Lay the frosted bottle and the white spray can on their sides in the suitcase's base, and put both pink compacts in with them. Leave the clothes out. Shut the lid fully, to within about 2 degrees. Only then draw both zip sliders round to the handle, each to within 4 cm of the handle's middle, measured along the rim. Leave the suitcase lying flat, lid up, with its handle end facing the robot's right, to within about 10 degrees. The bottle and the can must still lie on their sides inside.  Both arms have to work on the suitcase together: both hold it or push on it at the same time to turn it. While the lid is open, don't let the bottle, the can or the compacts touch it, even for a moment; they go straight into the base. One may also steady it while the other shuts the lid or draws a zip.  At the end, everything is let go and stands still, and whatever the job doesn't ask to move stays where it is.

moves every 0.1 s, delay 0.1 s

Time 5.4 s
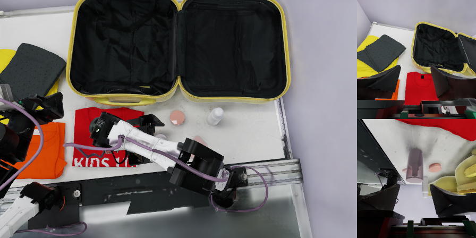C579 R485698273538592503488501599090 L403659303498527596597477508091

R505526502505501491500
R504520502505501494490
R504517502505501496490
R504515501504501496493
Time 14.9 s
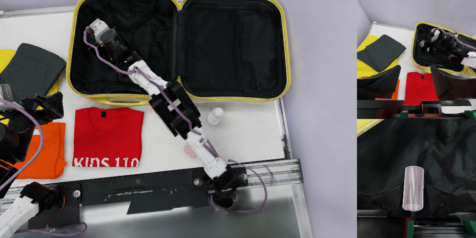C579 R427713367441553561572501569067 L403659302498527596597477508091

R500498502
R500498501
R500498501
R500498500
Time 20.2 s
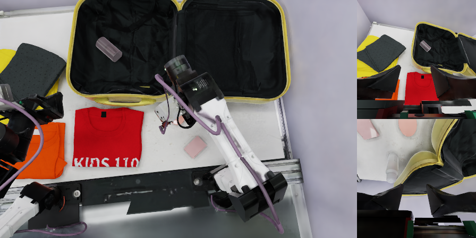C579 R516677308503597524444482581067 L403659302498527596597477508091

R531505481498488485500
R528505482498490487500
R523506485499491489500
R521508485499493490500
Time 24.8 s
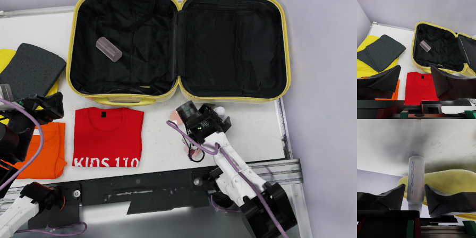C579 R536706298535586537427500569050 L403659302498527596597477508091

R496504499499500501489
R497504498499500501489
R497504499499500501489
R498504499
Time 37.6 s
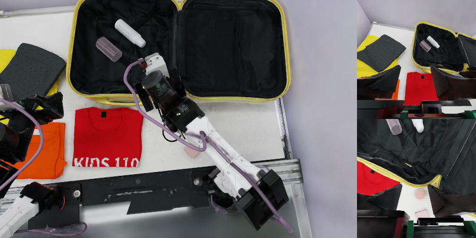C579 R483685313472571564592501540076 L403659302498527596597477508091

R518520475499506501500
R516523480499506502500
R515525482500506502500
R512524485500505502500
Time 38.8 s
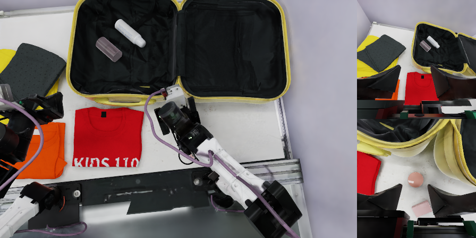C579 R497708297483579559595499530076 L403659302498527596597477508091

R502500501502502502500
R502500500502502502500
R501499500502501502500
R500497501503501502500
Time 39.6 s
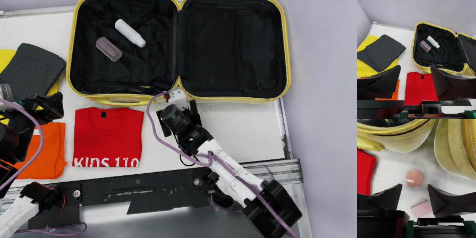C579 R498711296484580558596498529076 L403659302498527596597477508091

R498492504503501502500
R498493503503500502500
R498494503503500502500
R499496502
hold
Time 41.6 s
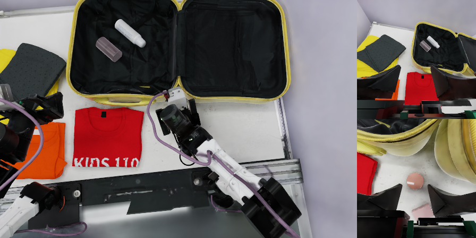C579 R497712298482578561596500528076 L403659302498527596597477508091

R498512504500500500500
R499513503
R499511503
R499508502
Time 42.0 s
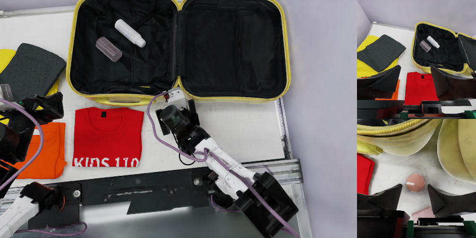C579 R496716298482578561596500528076 L403659302498527596597477508091

R500508502
R500509501
R501508501
R501506501
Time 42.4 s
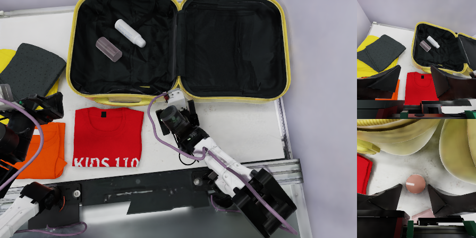C579 R496718298482577561596500528076 L403659302498527596597477508091

R500503501
R500502502499500499466
R501503501498500499466
R501503500498500499476
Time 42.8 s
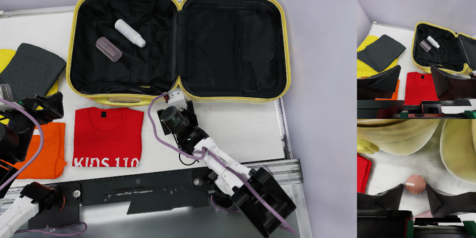C579 R496718299482577561596500528061 L403659302498527596597477508091

R501503500498500499488
R502503500498500499488
R502502499498500499488
R502502498
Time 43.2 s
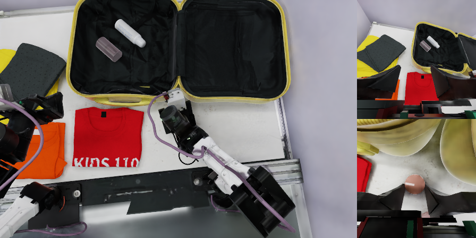C579 R496718299482577561596500528055 L403659302498527596597477508091

R502502497
R502502497
R502502497
R502502497
R502502497
R502502497
R502502497
R502502497
R502502497
R502502497
R501502498
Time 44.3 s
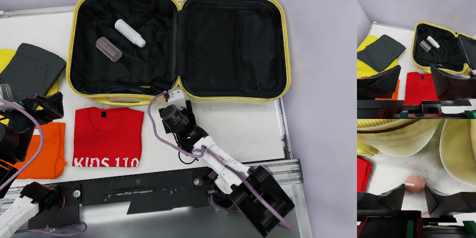C579 R496718299482577561596501528055 L403659302498527596597477508091

R501502498
R505499493497500497490
R509497489495500495490
R510483486494499495490
R508470485495498495490
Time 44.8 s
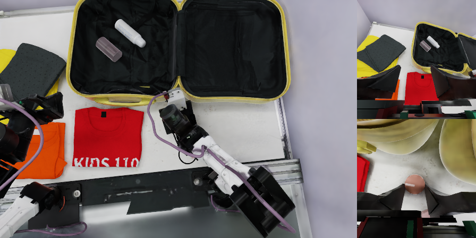C579 R497718298484580558596499528055 L403659302498527596597477508091

R498450487499495499490
R485432493504493504490
R474422497508490508490
R468419497508488509490
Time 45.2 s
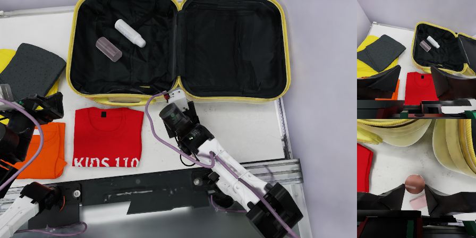C579 R499706293486583553595496531055 L403659302498527596597477508091

R464425507508487509490
R461430517508487508490
R460446528507489507490
R460461534507490506490
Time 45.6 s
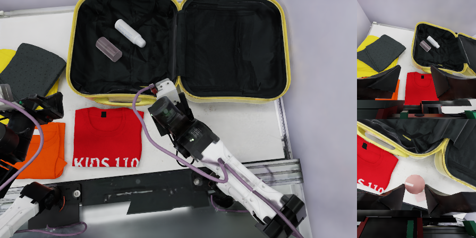C579 R490685294475580554591500542055 L403659302498527596597477508091

R461469537507491506490
R468474531507493507490
R467473537509494508490
R465474541509495509490
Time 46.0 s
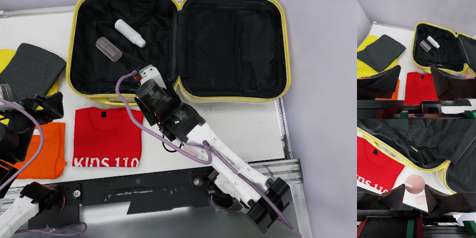C579 R482681301472582551587499549055 L403659302498527596597477508091

R460474548510495509490
R465475542510496510490
R464476543511496510490
R463476546512495511490
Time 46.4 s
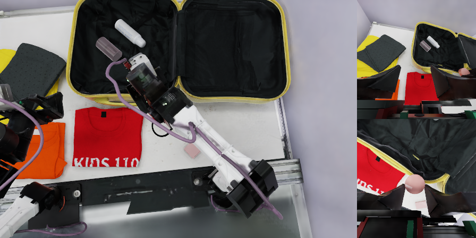C579 R476682309471583548585499553055 L403659302498527596597477508091

R458476553512495511490
R464478545512496511490
R464481544512496510490
R462483544512495510490
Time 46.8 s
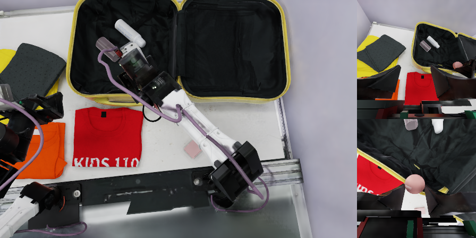C579 R470683318468583547583500556055 L403659302498527596597477508091

R456485551512495510490
R463484544512496510490
R464490539511496510490
R463492537511495510490
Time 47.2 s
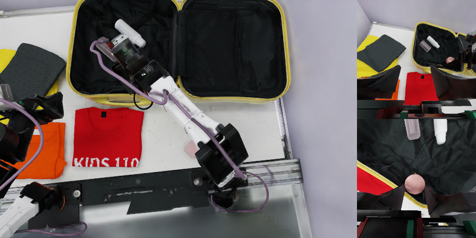C579 R463687327467583545581500559055 L403659302498527596597477508091

R457496542512495510490
R462492537512496510490
R462497533511496509490
R460497531511495510490
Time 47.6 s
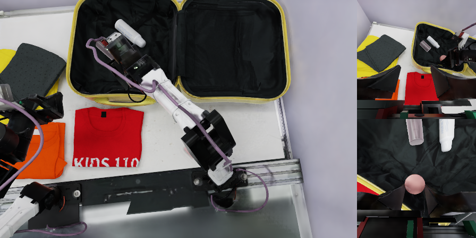C579 R457694332466583543578500562055 L403659302498527596597477508091

R453501534512494510490
R459497529511495510490
R460501525510495509490
R459499522510495509490
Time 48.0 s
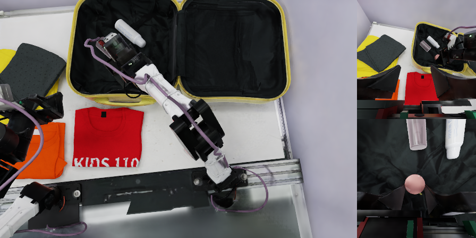C579 R452703337465584541576500565055 L403659302498527596597477508091

R455499523511495510490
R460494520511495510490
R465494516511496510490
R469491516511497510490
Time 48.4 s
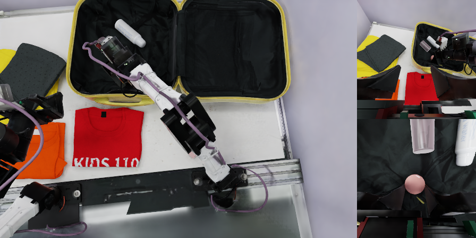C579 R448711339465585539574500567055 L403659302498527596597477508091

R470491516511497510490
R472492514510498509490
R475495511509498508490
R476494510509498508490
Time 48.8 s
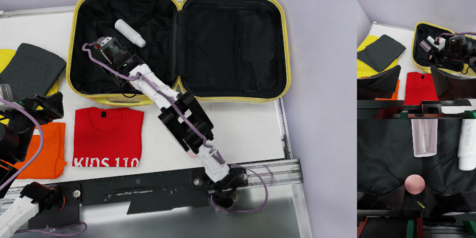C579 R446713340464584540574500568055 L403659302498527596597477508091

R477494510509498508490
R479496510508498508490
R480497509508498507490
R481500507507498507490
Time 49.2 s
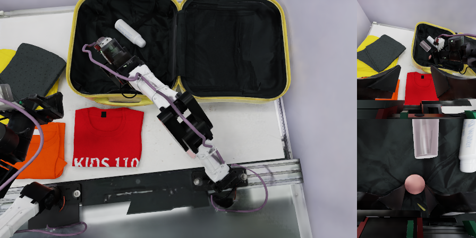C579 R445714341462583541574500568055 L403659302498527596597477508091

R482502506506498506490
R483502505506499506520
R484501504505499505520
R484501504505499505517
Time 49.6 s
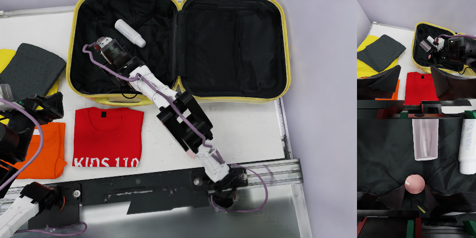C579 R444714341461582543573500568065 L403659302498527596597477508091

R483498504505498505500
R484498504505498505500
R484498504505499505500
R485498504504499505500
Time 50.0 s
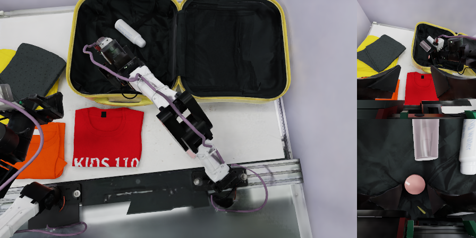C579 R444715342461581543573500568074 L403659302498527596597477508091

R487498503504499504500
R491499503503500503500
R495499503
R499499503
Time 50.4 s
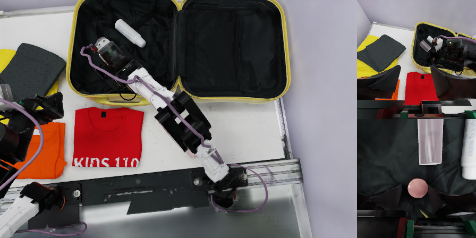C579 R440714342457579545572500569074 L403659302498527596597477508091

hold
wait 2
R504494498498501499500
R507488495496501497500
R513471492496506497500
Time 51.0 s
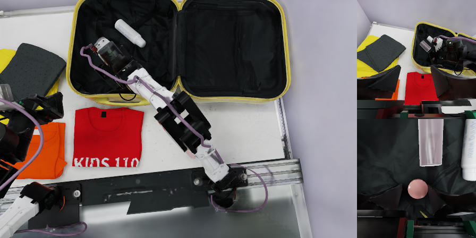C579 R440714342457578545572500569074 L403659302498527596597477508091

R517454490495509497500
R525439487497517500500
R532425483499523502500
R526428489503520503500
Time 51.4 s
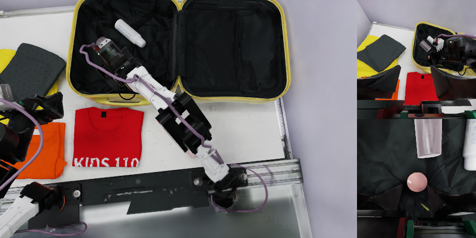C579 R445712338465584542578501563074 L403659302498527596597477508091

R530431482504522503500
R535444475501524502500
R541456466499525500500
R542456465499525500500
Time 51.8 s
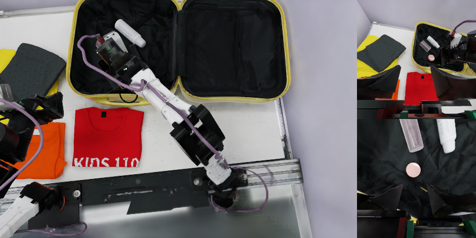C579 R452697333472583549588503547074 L403659302498527596597477508091

R538457470501523501500
R537460470502523501500
R538465468502524501500
R537470468501522500500
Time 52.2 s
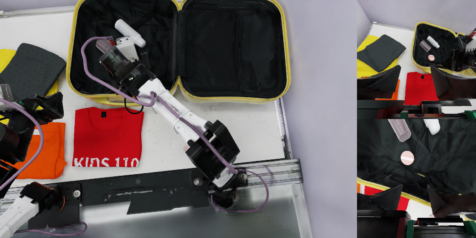C579 R461689324481584552596504528074 L403659302498527596597477508091

R538474466501523501500
R540478466502524501500
R538483468502522500500
R538488468502523500500
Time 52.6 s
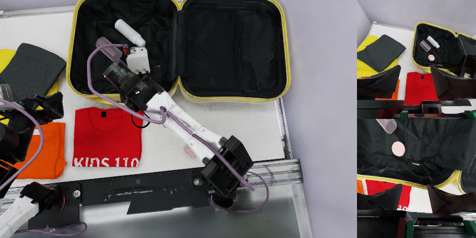C579 R469686314491585553599505509074 L403659302498527596597477508091

R538493469502523500500
R536496472501522500500
R537499471501522500500
R537501472502523500500
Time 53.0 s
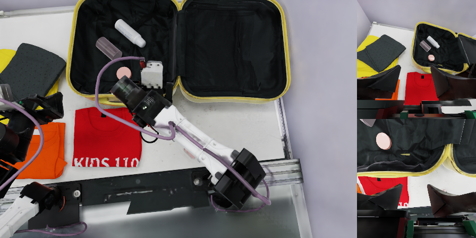C579 R478688304501586551599505491074 L403659302498527596597477508091

R536503473502521499500
R537504473502522499500
R537505474502522499500
R537506474502521499500
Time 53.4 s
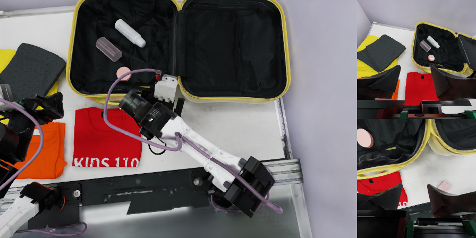C579 R485693296510587548596504473074 L403659302498527596597477508091

R538508473502521498500
R538508473502522498500
R537508474502521498500
R539509473502522498500
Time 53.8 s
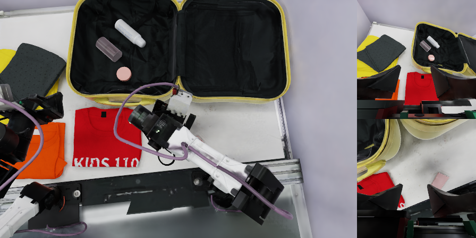C579 R494699287518588543590503456074 L403659302498527596597477508091

R540510473502522497500
R539510474502521497500
R536509476502518496500
R532506480502514496500
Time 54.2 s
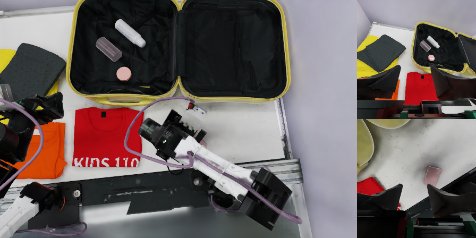C579 R502705278526589538580502440074 L403659302498527596597477508091

R528503484502511496500
R525501487501509496500
R522500488501507496500
R520498490501505496500
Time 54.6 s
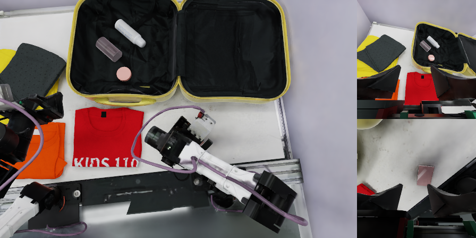C579 R508709274531588535573502432074 L403659302498527596597477508091

R518497490500504496500
R518496491500504496500
R518497491500504496500
R519498490500504496500
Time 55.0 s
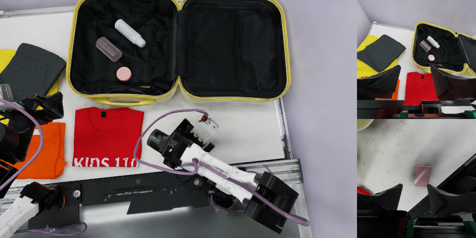C579 R510710272532588534570502429074 L403659302498527596597477508091

R519498490499504496500
R516496491499503496500
R514495493499502496500
R513494494499501496500
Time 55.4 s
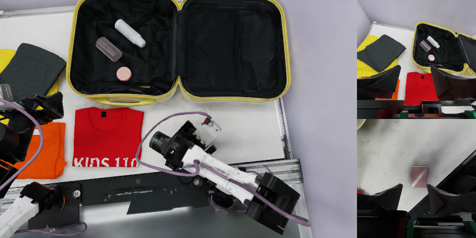C579 R511711271533588534568502427074 L403659302498527596597477508091

R513494494499500496500
R513494494499500496500
R513494494499500496500
R512494495499500496500
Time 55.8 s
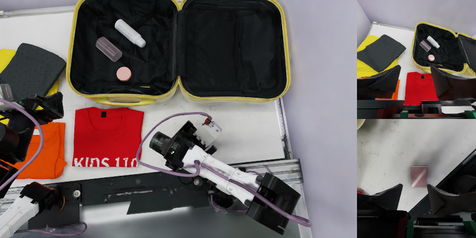C579 R512711271534588534568502427074 L403659302498527596597477508091

R510496496499500496500
R507498498499500497500
R503498500
hold
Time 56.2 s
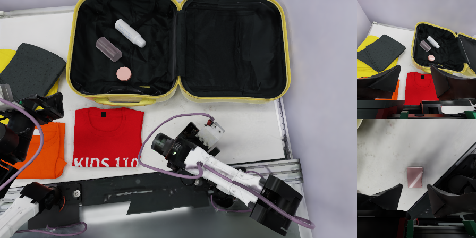C579 R514710269536587532568499426074 L403659302498527596597477508091

R499499502
R499499502
R498499503
R498499503
R498499503
R498499502
R498499502
R498499502
R497507505502499501500
R496513506502498502500
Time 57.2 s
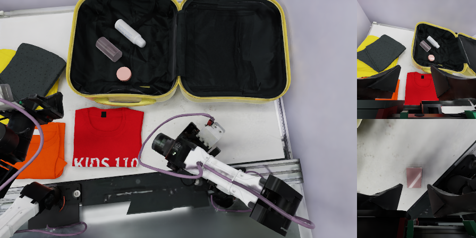C579 R515710269537587532568498426074 L403659302498527596597477508091

R496515506502498502500
R500518503
R502517502
R504517501499499499500
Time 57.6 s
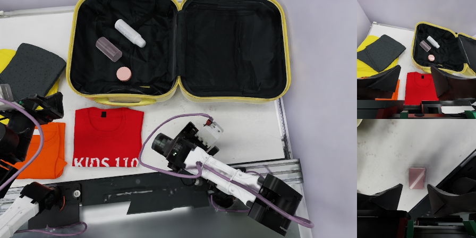C579 R513713270534587535569501428074 L403659302498527596597477508091

R505516500
R505515500
R504512500
R504512500499500498496
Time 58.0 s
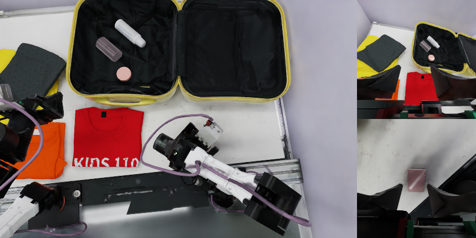C579 R514716270534587535570501428074 L403659302498527596597477508091

R504513500
R504512499
R504509499
R503506499
